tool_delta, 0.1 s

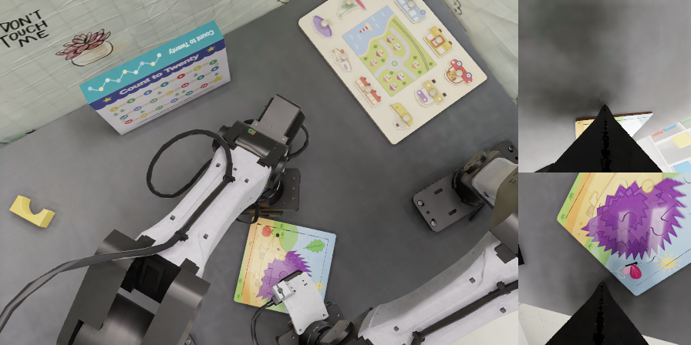R 58 780 -101, -28 96 5, 86 22 46, 0. L 29 786 96, 23 96 -18, 97 -24 -4, 0. Camera 801, 0 98 19, 100 0 0

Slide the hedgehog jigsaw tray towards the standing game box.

R500507508499498502500 L495499506501498502501
